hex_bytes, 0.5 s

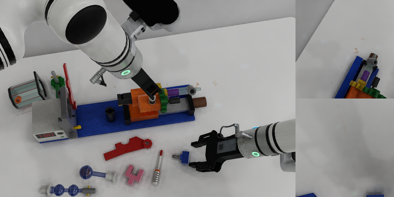R 114 743 234, -61 79 10, -16 0 -99, 43. L 3 559 312, 26 94 22, 63 1 -78, 0. Camera 785, 0 89 46, 100 0 0

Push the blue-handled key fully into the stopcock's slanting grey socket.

81A7FC8E0800800800516800800800800800800FFF
